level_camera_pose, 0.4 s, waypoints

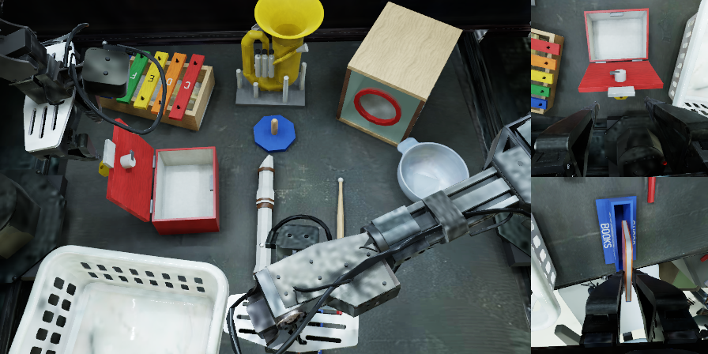R 38 641 80, 14 99 -4, 98 -14 -13, 7. L -239 551 342, 27 96 3, 7 1 -100, 55. Camera 770, 0 89 45, 100 1 0
R510660270514599496598486487007 L440638336527596503507501400055

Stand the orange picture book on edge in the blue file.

R510662270513599496598487488000 L440638336527596503507501400056
